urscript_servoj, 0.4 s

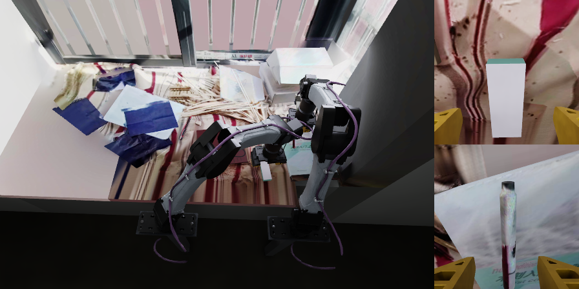R joints -4 118 92 -64 0 2, 389 -257 69, 1 0 -100, -12 -99 -1, 45. L joints -57 127 101 -63 0 -64, 238 -129 47, 2 -1 -100, 14 -99 2, 69. Camera -198 45 907, 51 2 -86, 4 -100 0
servoj([-0.0731, 2.0541, 1.6010, -1.1110, -0.0069, 0.0435]) # right
rq_move(132) # right
servoj([-0.9882, 2.2174, 1.7711, -1.1014, -0.0047, -1.1229]) # left
rq_move(66) # left

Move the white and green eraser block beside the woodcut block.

servoj([-0.0734, 2.0487, 1.5991, -1.1244, -0.0043, 0.0440]) # right
rq_move(133) # right
servoj([-0.9920, 2.2239, 1.7751, -1.1326, -0.0017, -1.1286]) # left
rq_move(69) # left
